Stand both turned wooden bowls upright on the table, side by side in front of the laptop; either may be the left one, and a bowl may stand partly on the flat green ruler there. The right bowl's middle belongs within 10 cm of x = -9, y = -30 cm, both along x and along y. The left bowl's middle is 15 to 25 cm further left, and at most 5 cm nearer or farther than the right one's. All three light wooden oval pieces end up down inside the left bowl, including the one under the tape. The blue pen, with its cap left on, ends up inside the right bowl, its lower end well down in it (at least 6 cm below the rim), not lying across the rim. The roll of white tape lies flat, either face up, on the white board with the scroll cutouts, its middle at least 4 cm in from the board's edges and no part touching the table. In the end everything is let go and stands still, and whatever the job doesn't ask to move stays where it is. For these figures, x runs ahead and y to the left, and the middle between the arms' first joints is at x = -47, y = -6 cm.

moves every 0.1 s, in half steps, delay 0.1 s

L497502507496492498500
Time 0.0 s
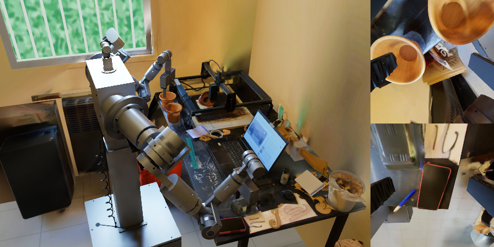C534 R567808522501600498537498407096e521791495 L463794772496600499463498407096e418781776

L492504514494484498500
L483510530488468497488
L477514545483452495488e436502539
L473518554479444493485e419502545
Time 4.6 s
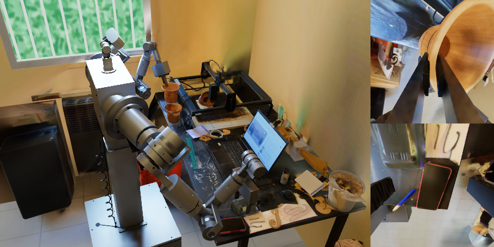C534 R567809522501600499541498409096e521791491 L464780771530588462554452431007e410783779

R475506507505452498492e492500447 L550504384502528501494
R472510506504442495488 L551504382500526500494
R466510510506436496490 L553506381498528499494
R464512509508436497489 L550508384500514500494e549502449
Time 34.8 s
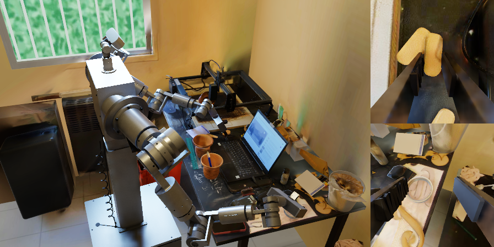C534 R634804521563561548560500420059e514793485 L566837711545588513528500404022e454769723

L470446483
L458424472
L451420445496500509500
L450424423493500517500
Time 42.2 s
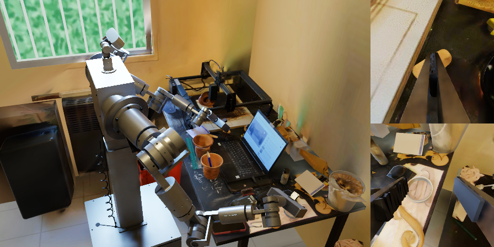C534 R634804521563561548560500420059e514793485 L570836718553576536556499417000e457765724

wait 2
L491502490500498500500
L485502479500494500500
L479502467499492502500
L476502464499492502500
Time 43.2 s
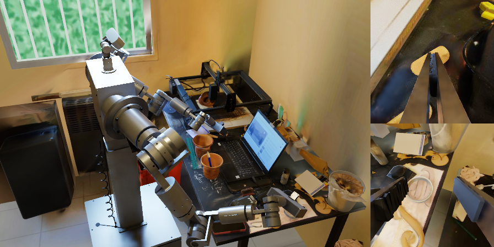C534 R634804521563561548560500420059e514793485 L563836708549577541564500423000e456766716

L491490485498496499514
L498478495498500499509
L500478500498516506508
L499480497497530512507
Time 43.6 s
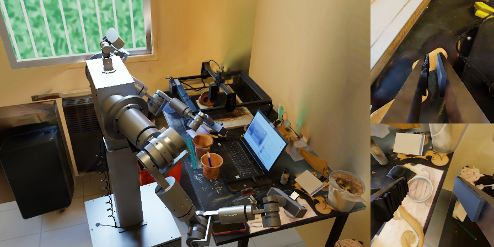C534 R634804521563561548560500420059e514793485 L561834705549577540564500423012e456766717

L500488500495544517511
L500492500492554520509
L498492504492554520511
L499494502493554521509
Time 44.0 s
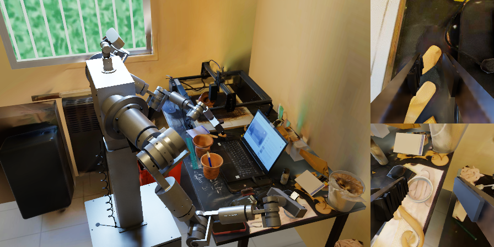C534 R634804521563561548560500420059e514793485 L560831704548586518531503405028e456766732

L501494503495548517508
L501492503494540515506
L499494502495526511500
L502496501498516506500
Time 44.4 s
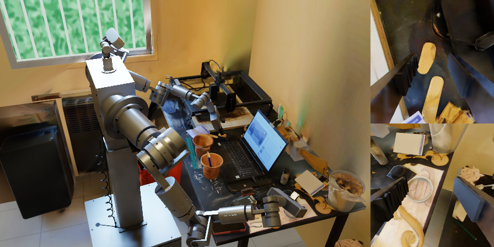C534 R634804521563561548560500420059e514793485 L560830704539592499497500400039e458762740

L502500501499508502500
hold
hold
hold
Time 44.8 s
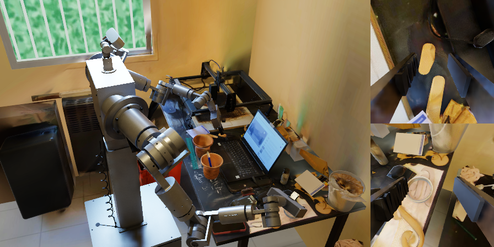C534 R634804521563561548560500420059e514793485 L560830704537593496492499400039e459761741

L503504503500494500500
L504506506501488498500
L510516508500480496500
L515528511500474494500
L513528505501486498500
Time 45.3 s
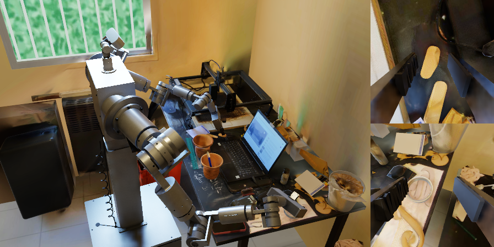C534 R634804521563561548560500420059e514793485 L562832706540592501504500400039e458762739

L509526499
L507518499
L503510499
L502504501
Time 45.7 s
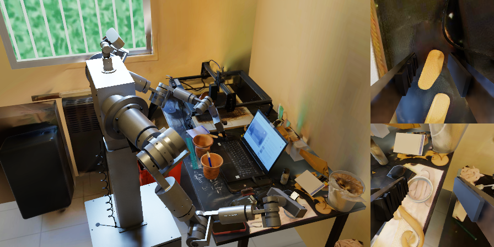C534 R634804521563561548560500420059e514793485 L564837706540592503508500400039e459762735

hold
hold
hold
L501500498500500500495
L501500498500500500495
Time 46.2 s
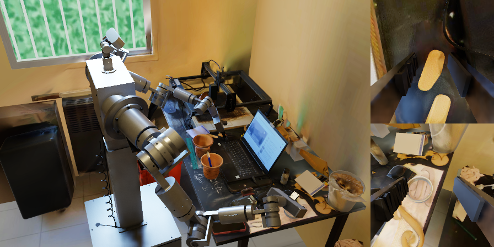C534 R634804521563561548560500420059e514793485 L564837706540592503508500400038e459762734

L500500500500500500493
L500500500500500500493
L500500500500500500493
L500500500500500500493
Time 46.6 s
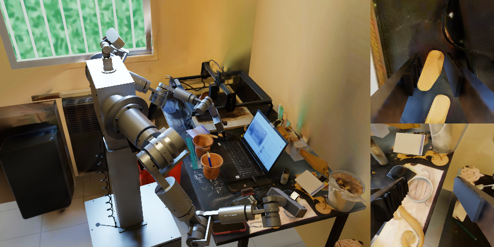C534 R634804521563561548560500420059e514793485 L564837706540592503508500400028e459762734

L500500500500500500493
L500500500500500500493
L500500500500500500493
L500500500500500500495
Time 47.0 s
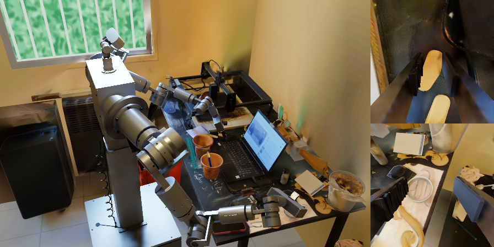C534 R634804521563561548560500420059e514793485 L564837706540592503508500400023e459762734

L500500500500500500495
L500500500500500500507
hold
hold
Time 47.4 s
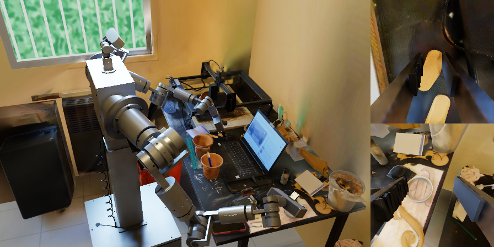C534 R634804521563561548560500420059e514793485 L564837706540592503508500400023e459762735

hold
L494488500
L489476500
L477452493
L466428484
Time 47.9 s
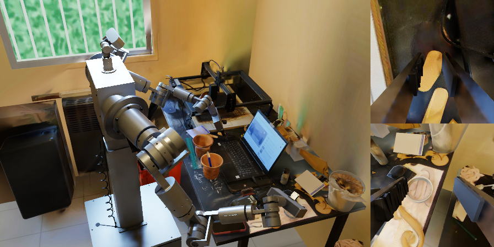C534 R634804521563561548560500420059e514793485 L562833705540592503507500400023e459761736

L458422459499500508500
L451420435498500516500
L453424420497500518500
L453426414499500519500
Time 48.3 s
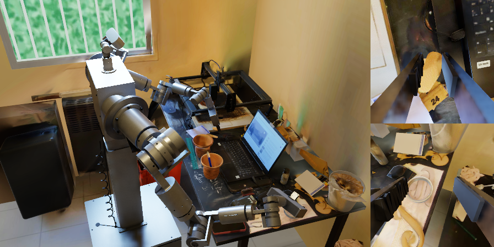C534 R634804521563561548560500420059e514793485 L551817695531595502508500400023e461758736

L451434409499500519500
L447440407497500518500
L443458403498500521500
L440476399497500523500
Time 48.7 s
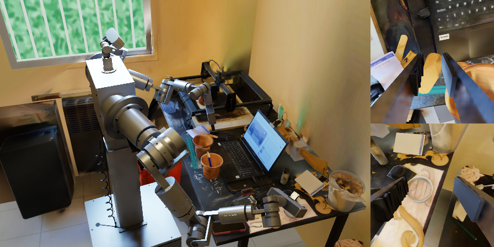C534 R634804521563561548560500420059e514793485 L540804676516599501508500400022e467750723

L445488408497502518500
L448500420498502516500
L463504444499500513507
L481500468500500506500
